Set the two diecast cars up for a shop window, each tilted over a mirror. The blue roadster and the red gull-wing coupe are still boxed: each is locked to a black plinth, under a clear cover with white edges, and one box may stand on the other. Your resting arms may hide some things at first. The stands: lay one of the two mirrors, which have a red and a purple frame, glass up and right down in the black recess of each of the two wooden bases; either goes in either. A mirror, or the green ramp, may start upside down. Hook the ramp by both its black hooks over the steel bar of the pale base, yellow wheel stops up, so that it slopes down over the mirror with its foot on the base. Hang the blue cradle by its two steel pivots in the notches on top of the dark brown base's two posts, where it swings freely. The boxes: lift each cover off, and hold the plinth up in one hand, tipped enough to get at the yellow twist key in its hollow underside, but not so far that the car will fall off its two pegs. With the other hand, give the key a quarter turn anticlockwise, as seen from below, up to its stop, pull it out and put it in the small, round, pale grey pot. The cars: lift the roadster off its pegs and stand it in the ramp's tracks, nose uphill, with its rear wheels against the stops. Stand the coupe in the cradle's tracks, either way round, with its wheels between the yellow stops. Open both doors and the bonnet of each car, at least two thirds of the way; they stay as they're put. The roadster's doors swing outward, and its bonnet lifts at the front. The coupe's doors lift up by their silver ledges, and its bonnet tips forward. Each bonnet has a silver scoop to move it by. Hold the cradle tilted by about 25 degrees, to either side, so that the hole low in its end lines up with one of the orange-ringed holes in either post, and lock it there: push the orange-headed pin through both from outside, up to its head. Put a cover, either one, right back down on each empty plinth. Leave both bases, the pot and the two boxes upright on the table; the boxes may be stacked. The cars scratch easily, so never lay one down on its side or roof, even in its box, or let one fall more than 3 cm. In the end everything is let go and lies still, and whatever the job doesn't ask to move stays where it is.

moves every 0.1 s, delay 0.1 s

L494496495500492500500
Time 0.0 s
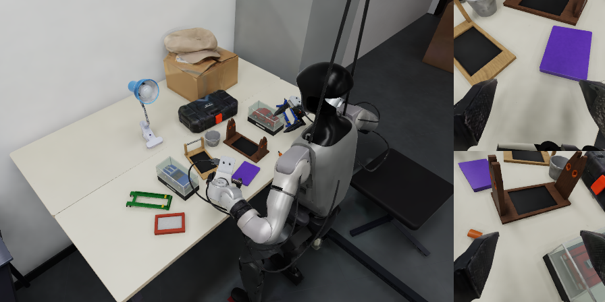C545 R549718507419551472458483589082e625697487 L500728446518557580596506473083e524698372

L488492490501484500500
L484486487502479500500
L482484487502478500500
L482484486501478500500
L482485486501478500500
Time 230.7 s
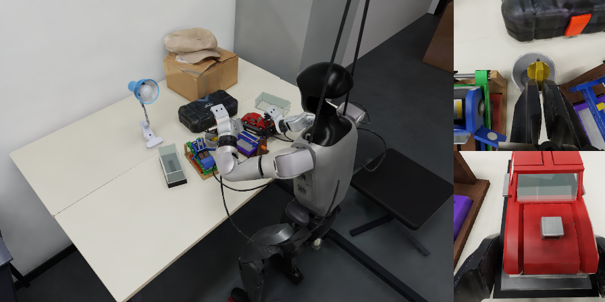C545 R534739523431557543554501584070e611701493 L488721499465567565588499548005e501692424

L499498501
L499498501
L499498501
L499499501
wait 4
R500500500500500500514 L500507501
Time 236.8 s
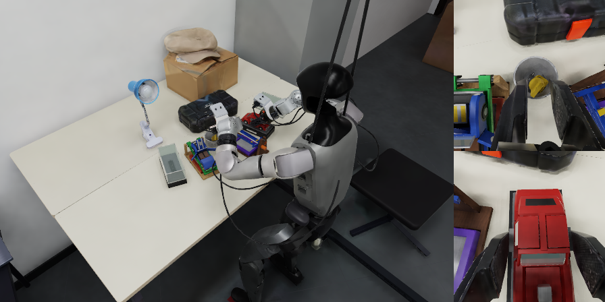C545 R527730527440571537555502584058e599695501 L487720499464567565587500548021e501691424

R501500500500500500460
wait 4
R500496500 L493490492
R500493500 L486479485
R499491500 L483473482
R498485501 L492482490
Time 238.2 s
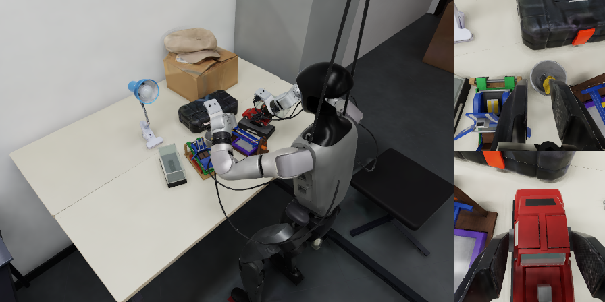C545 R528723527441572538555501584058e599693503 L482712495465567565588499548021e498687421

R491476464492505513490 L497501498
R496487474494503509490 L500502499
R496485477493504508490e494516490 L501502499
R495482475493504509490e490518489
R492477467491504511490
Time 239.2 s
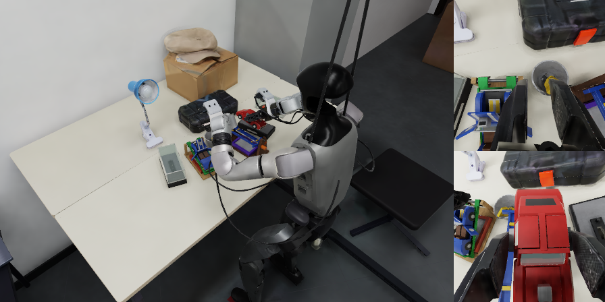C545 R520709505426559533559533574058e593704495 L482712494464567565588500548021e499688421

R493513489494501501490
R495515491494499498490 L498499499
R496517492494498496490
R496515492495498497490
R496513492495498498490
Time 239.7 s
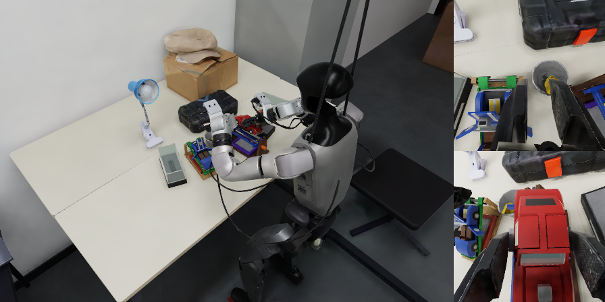C545 R517714502426560531561538570058e591707491 L482712494464567565588500548021e499689422

R496511492496498498490
R497511492496498498490
R497511492496498498490e494506492
R497507493497498499490e495505493
R499505496
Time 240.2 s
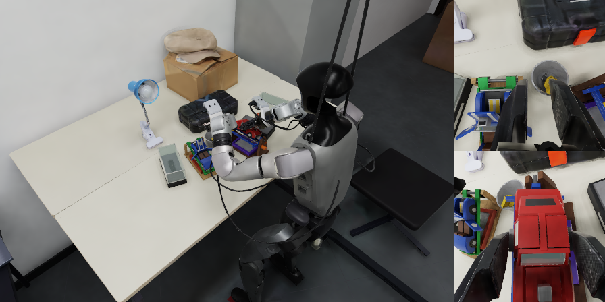C545 R515717500427563526560540569058e590707490 L482712494464567565588500548021e499689422

R502506499
R501505497
R501505497
R501504496
R500504497
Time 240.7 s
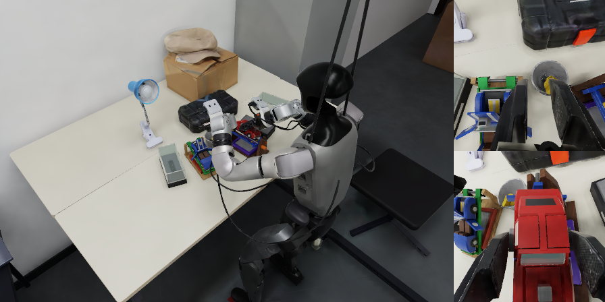C545 R515717500427564526560540569058e589708489 L482712494464567565588500548021e499689422

R500502497
R500501498
hold
hold
hold
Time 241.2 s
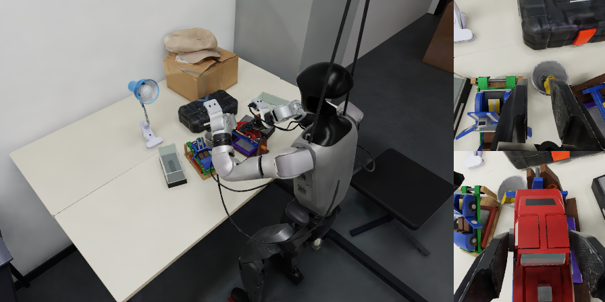C545 R516718500428564525560541569058e590708489 L482712494464567565588500548021e500689422

R500501499
R500503499
R499503499
R499503499
R499504499
R500505499499501501490
R500503500e499504494
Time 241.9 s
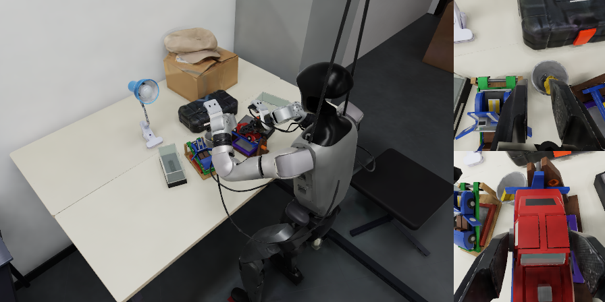C545 R515720499427564525560541569058e590709488 L482712494464567565588500548021e500689422

Re498503495
hold
R500500502
hold
hold
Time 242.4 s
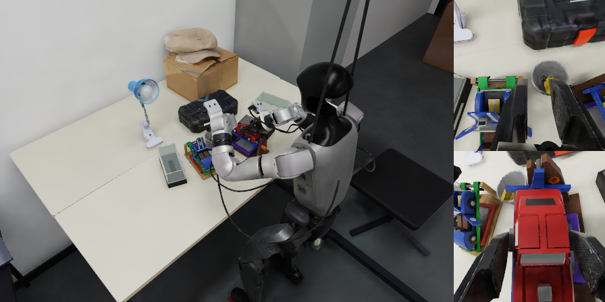C545 R515720499427564525559542569058e590710487 L482712494464567565588500548021e500689422

R500500501500500500514
R500500501500500500514
R500500500500500500511
hold
hold
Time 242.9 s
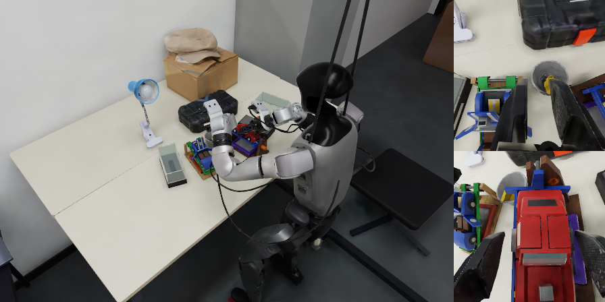C545 R515720499427563525560542568070e590710486 L482712494464567565588500548021e500689422

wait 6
R512490496505503505500
R523479493509506510500
R526472490510499510500
R523471491510491507500
R515481493508484502496
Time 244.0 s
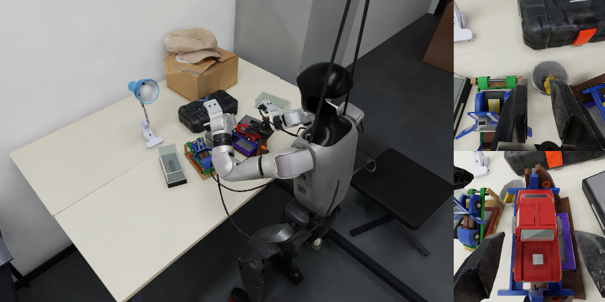C545 R523715497423555532558540571070e597712484 L482712494464567565588500548021e500689422

R509489492505480500500
R504495495504481498488
R501495497504483499490
R499495499505483499494
R500495501506481499500
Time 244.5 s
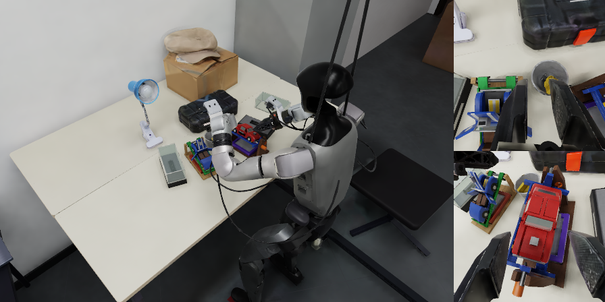C545 R526711495417554515537532587058e604706491 L482712494464567565588500548021e500689422

R500496501505482499490
R499497502504485499490
R499496504505485499495
R499496504507482499500
R500497505507484499490
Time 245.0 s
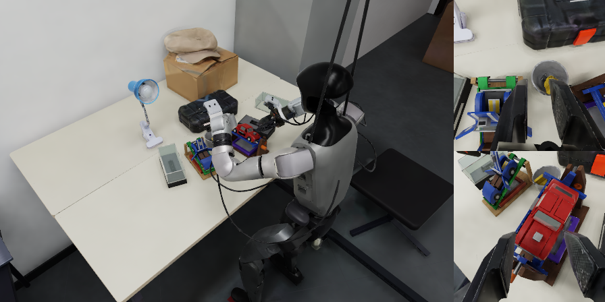C545 R526711493417556495512525596048e605700496 L482712494464567565588500548021e500689422

R499497505506487499490
R499497506506485499494
R499497506507482499500
R499498506507484499490
R498497505505487499490
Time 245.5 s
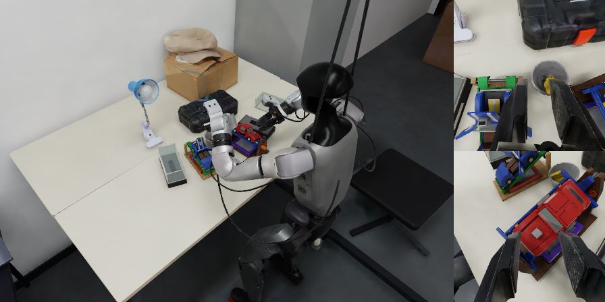C545 R527711493423560478486517598035e604694501 L482712494464567565588500548021e500689422

R498496504505485500495
R498496505506483499500
R498496506507482500495
R498496505507483500495
R499496506507482500500
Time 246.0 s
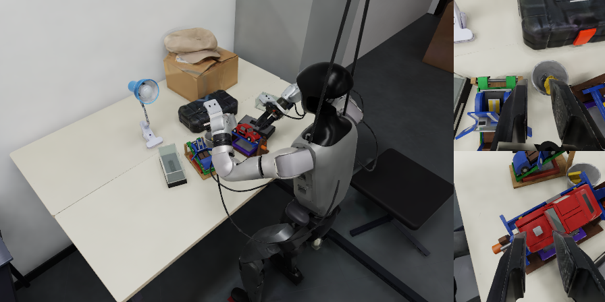C545 R527712493432564463462512592025e603687504 L482712494464567565588500548021e500689422

R498495506508481499500
R499496507508480499500
R500496506508480499500
R500496507508481499500
R500494507508481500500
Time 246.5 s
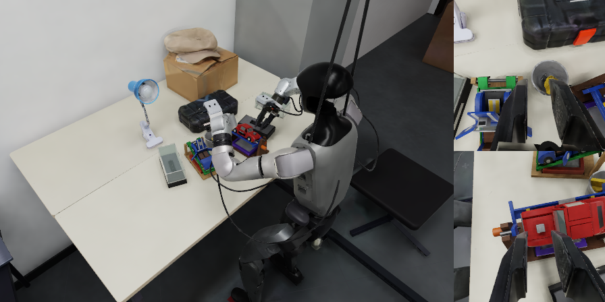C545 R527712493448569450435506576024e599682507 L482712494464567565588500548021e500689422

R499494506506487501500
R498494506504495502500
R497493505
R496491505
R496491505
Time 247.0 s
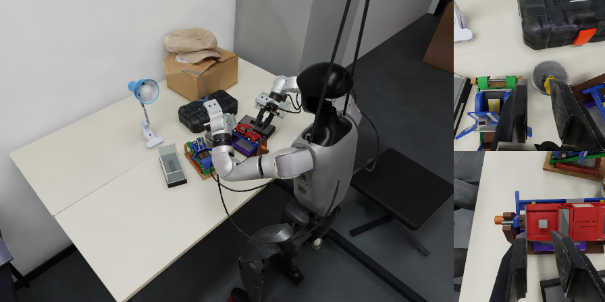C545 R528713493457573446425504566024e596680508 L482712494464567565588500548021e500689422

R496491505
R496492504
R497494504
R498497503
hold
hold
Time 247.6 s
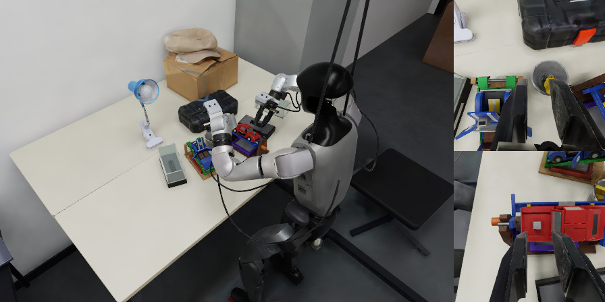C545 R527711494455572448425502566024e596679508 L482712494464567565588500548021e500689422

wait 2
R497506496
R495512493
R494515492
R497514493
R499514494
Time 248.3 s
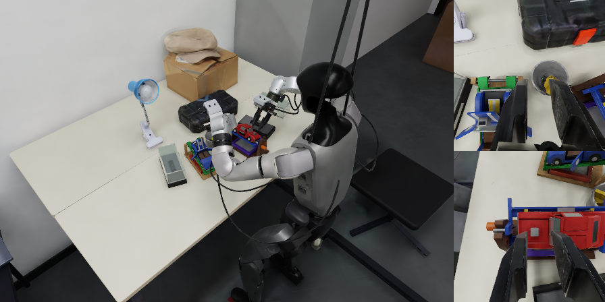C545 R524712493454572448425500566024e595681507 L482712494464567565588500548021e500689422

R500515495
R501515495499501498500
R502513496498502498500
R503510497
R504508496
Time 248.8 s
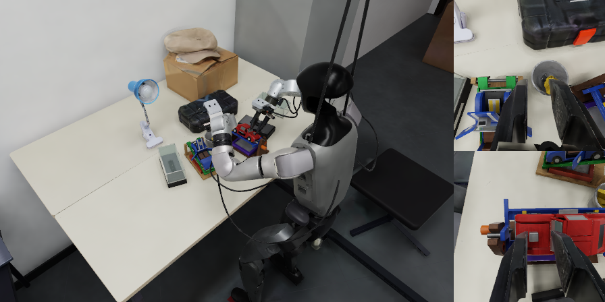C545 R523715492453572449426499567024e594682507 L482712494464567565588500548021e500689422

R505507495
R507507493
R508506493
R509505492
R507505494
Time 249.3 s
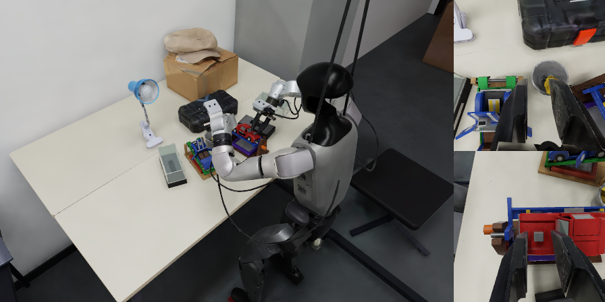C545 R524715491453572449426499567024e595682507 L482712494464567565588500548021e500689422

R505506495
R503506497
R504506497
R504506497
R504506496
R502503497
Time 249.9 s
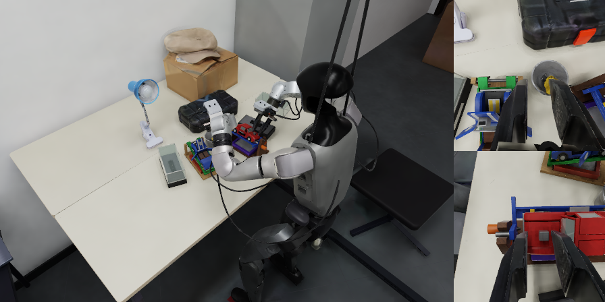C545 R525716490454572449426500567024e595682507 L482712494464567565588500548021e500689422

R502502498
R501502499
hold
hold
hold
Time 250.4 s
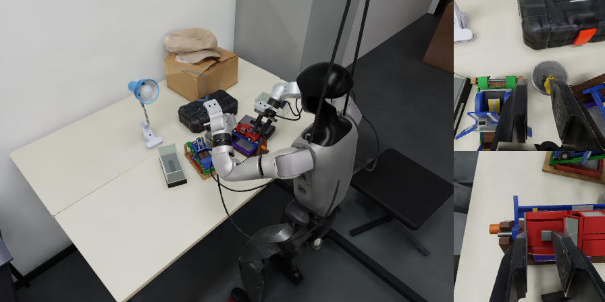C545 R526717490454572448426501567024e596683507 L482712494464567565588500548021e500689422

R503498499500499499500
R506496498
R507494498
R507493498
R507494496
R507495496
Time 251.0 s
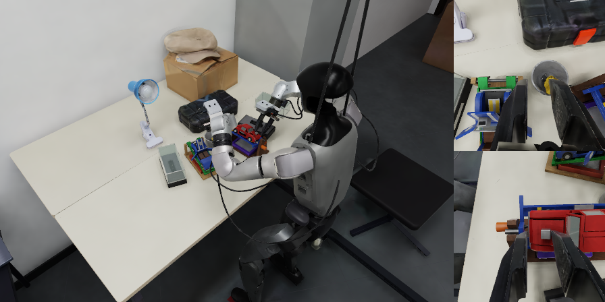C545 R528715489455573448426501567024e597682507 L482712494464567565588500548021e500689422

R506496496
R506497496
R506498496
R505499496
R503499498
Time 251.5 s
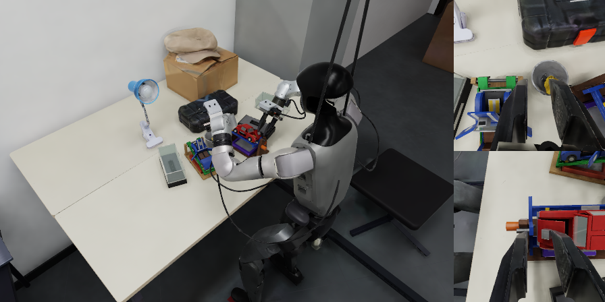C545 R530713488454573448426501567024e600681507 L482712494464567565588500548021e500689422

R502500499
hold
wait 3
R504493504
R507486507
R509477511503499503500
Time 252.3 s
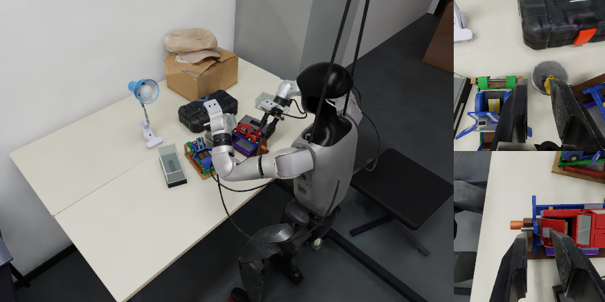C545 R532712488455573448426502567024e601680507 L482712494464567565588500548021e500689422

R509471513506497508500
R503477512510495513505
R498486509512494516505
R495495508513495516509
R494496509514496516506
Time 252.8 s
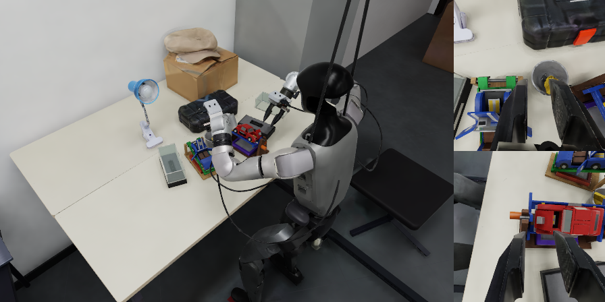C545 R535705492449572453423487563029e608676506 L482712494464567565588500548021e500689422

R493497508513495516510
R493498507513495515507
R494499507511496514515
R495499507511497512512
R494500507512496514507
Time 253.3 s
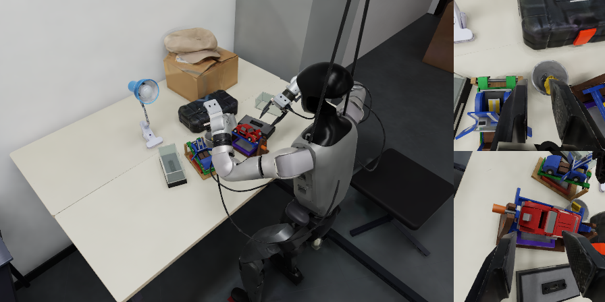C545 R533706494437567460425462554048e612677504 L482712494464567565588500548021e500689422

R493501509514496516500
R494501508512496515513
R495500506510497512513
R495500506511496513507
R494502507513495516500
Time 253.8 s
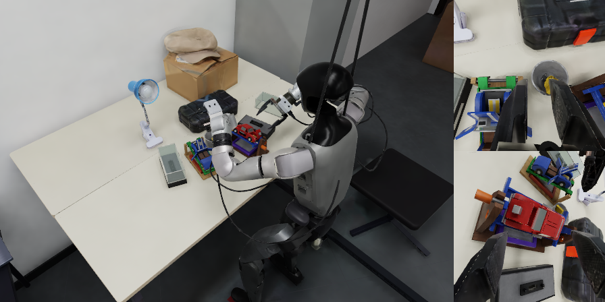C545 R532707496427560467432440542064e615680502 L482712494464567565588500548021e500689422

R495502506512496515512e502515495
R496502505510497512512e501513496
R495501506511497513507
R494502507513495515500
R495504506513495515506
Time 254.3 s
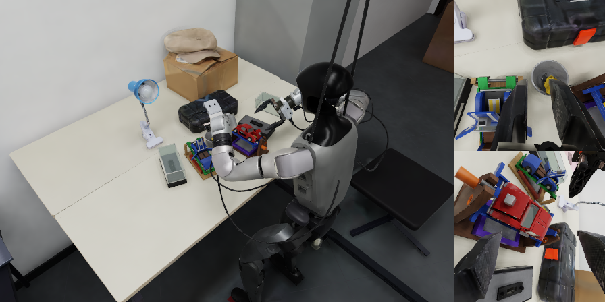C545 R529708499417548471444421527077e616685500 L482712494464567565588500548021e500689422

R497505506513495514506
R497505506513495515500
R497505506514495516500
R499505503509497510500
R499505503509497510500
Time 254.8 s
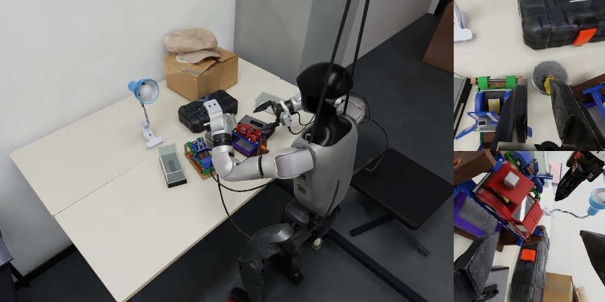C545 R527710501410534473463407507082e614691499 L482712494464567565588500548021e500689422

R497503504510496512500
R498504503509496510500
R498503504510496511500
R495498505512495514500
R496498504510496511500
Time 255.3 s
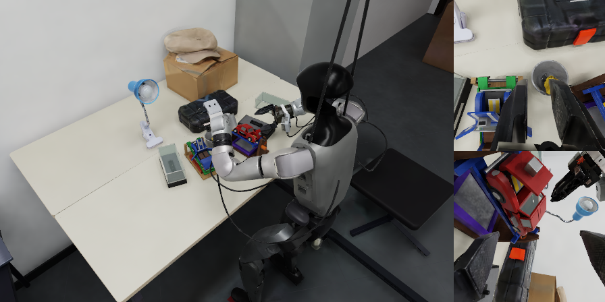C545 R527713502406523473478403494082e612694498 L482712494464567565588500548021e500689422

R497497502506497506500
R498495500502498503500
R497495499
R497494499
R497494499
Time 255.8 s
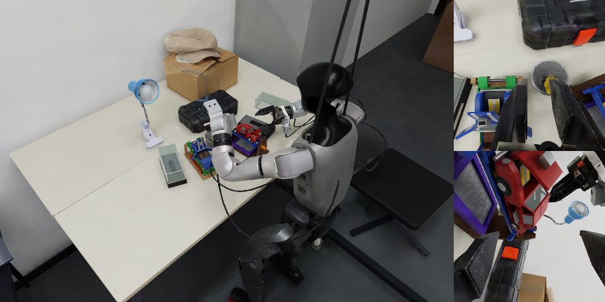C545 R527714503406519472485402487082e610695498 L482712494464567565588500548021e500689422

R498496499
R499498499
hold
hold
hold
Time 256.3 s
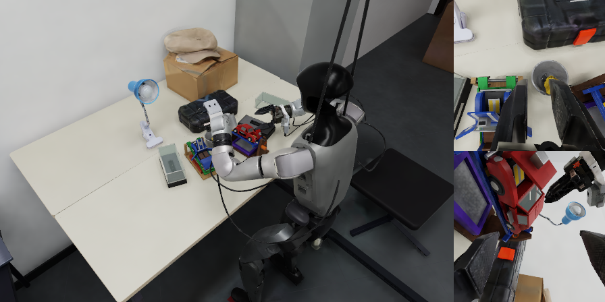C545 R526713503406517471486402486082e609695498 L482712494464567565588500548021e500689422

R493501498
R488503496
R486504496501501499500
R490505498
R493503497
R493500495
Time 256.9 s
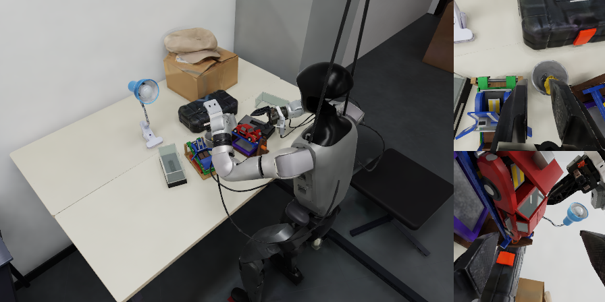C545 R522714502406518472486402487082e607697498 L482712494464567565588500548021e500689422

R493499494
R494498494
R494497493
R495496494
R497497496
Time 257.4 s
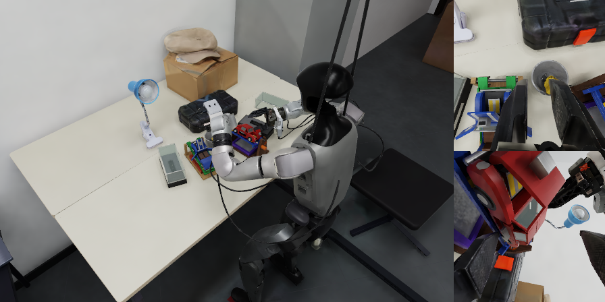C545 R520713500406518472485402486082e606698498 L482712494464567565588500548021e500689422

R499498498
R499499498
R499499498
R499499498
hold
hold
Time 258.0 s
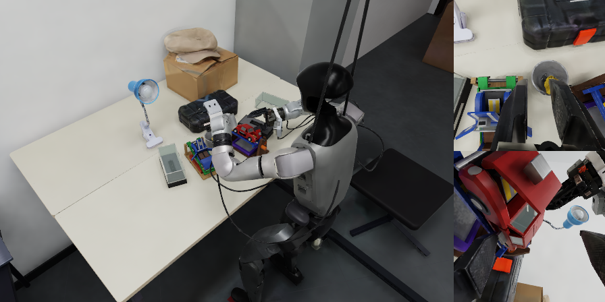C545 R519713499406518472485402486082e606698498 L482712494464567565588500548021e500689422

hold
hold
R503498502
R505495504
R507493506
R507492507
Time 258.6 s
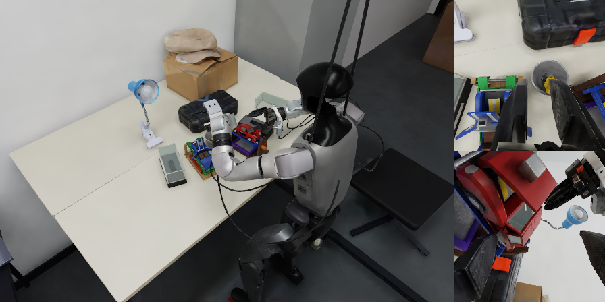C545 R520712500406518472485402486082e606697498 L482712494464567565588500548021e500689422

R507490507
R506489507
R505488506
R504488505
R503486504
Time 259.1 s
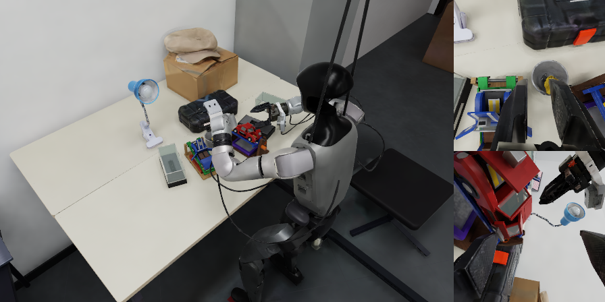C545 R522709502406519472485402486082e608695499 L482712494464567565588500548021e500689422

R501485503
R500488503
R500492502
R500495502
R500496502
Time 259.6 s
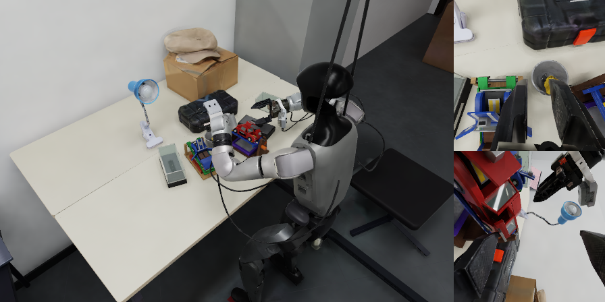C545 R523705503406519472485402487082e609693500 L482712494464567565588500548021e500689422

R500497502
R500497502
R500498502
R500498502
hold
hold
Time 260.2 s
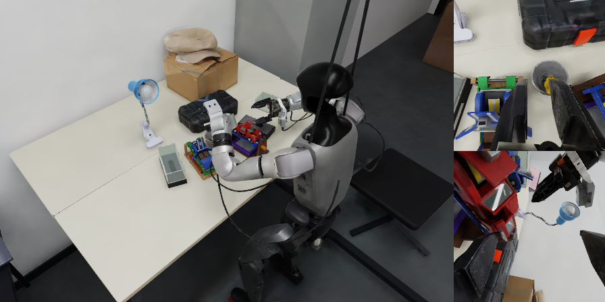C545 R523704503406518471485402486082e609693500 L482712494464567565588500548021e499689422

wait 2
R507502505 L503499501499507504500
R513503509 L507498501498514509500
R524502514 L510498501497518513500
R533504517 L511497501498519514500
R526505512 L508498501498513509500
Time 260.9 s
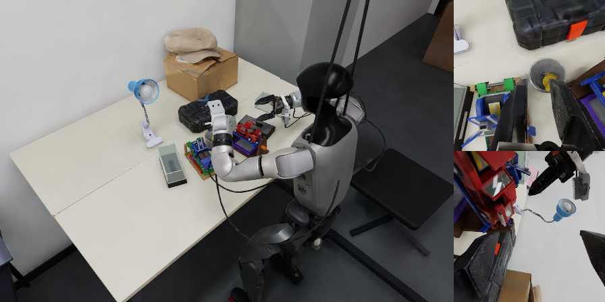C545 R527703507406517472487402485082e610691501 L484712494469566569594508534021e498688420

R526505512 L506498501498511508500
R531504515 L506498501499511508500
R538506520499500497500 L506497501499512510500
R526507512499500497500 L508497501499515511500
R514509504499500497500 L509497502498518513500
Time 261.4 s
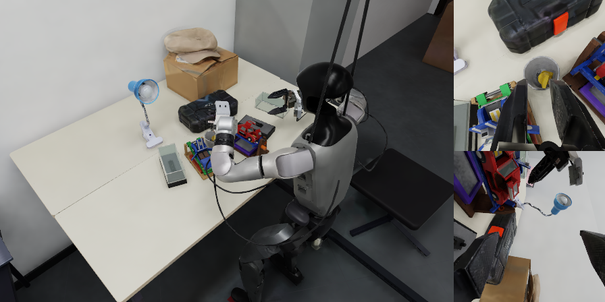C545 R540702514406516471488402484082e614686501 L488712494475564573597521515021e497685417

R505505500 L508496501498517513507
R504507500 L508497502499515511507
R504507500499501497500 L509497502499516511500
R504507501499501497500 L509497502499518513500
R503506500 L508496502499517512508
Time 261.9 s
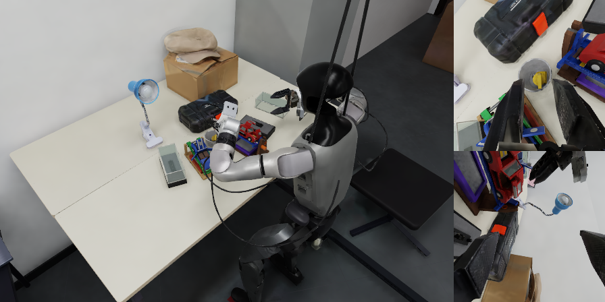C545 R541702515406517471487402484082e615685501 L492711494484563576593536490027e496681415

R502503500 L507497501499514511508
R501503500 L507497501499514510509
L507497501499514511505
L508496501499516512500
L509497501499518513500
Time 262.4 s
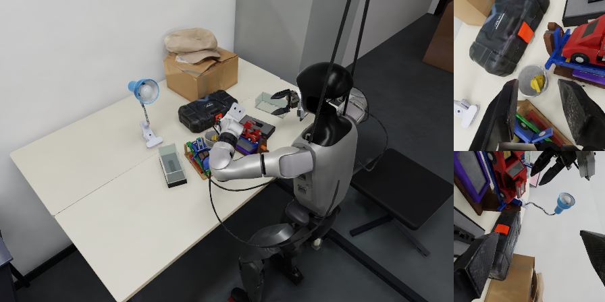C545 R542703515406518472486402485082e615685501 L496711494492563577581549468039e495677413

L507497501499515511513
L505498501499512509513
L505497501499513510507
L505496501499516512500
L504497501499514511513
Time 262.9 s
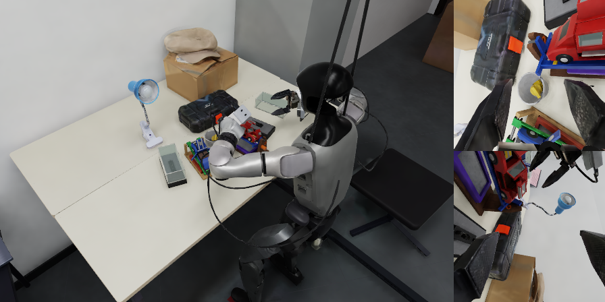C545 R542703515406518472485402485082e615685501 L500710494501565576564558449052e494674412

L502498501499510509512
L503498501499512510506
L504497501499515512500
L505497501499516512505
L504498500499515512505
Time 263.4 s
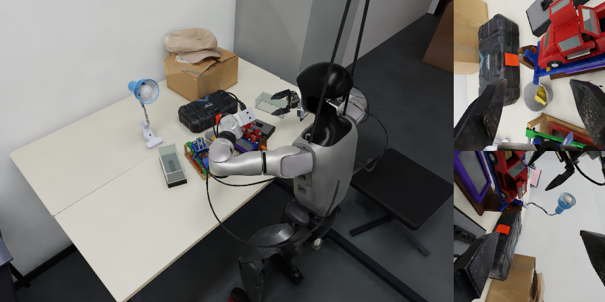C545 R542703515406518472485402485082e615685501 L504710495509567574542565436065e494672412

L503498500499514510511
L503498500499512510509
L504497501498514511505
L506497501498516512500
L505498501498516512506e500501505
